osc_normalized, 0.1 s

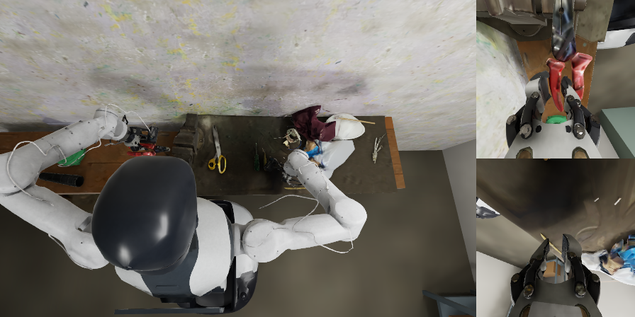R 266 -433 57, -9 -1 -100, 85 -53 -7, 24. L 392 255 233, -5 -24 -97, -100 7 3, 21. Camera 75 -176 1242, 24 0 -97, -1 -100 0

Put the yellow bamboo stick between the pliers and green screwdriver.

[-0.040, -0.068, -0.012, 0.007, -0.021, 0.111, 0.61, -0.007, -0.088, 0.004, -0.002, 0.013, 0.081, 1.00]
